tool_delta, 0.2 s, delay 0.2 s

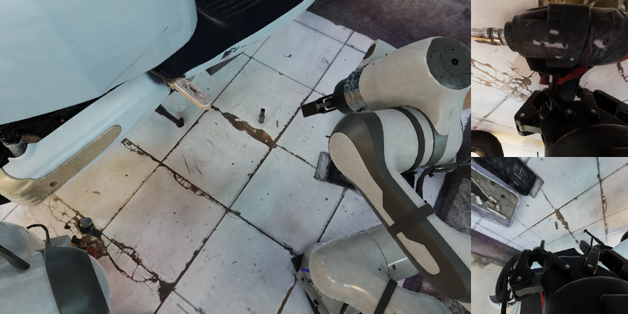R 208 580 389, -17 89 41, -94 -2 -34, 89. L -486 935 -31, 5 96 -28, 98 1 21, 57. Camera 963, 0 92 40, 100 0 0

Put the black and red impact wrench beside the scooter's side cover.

L499499489499501500460
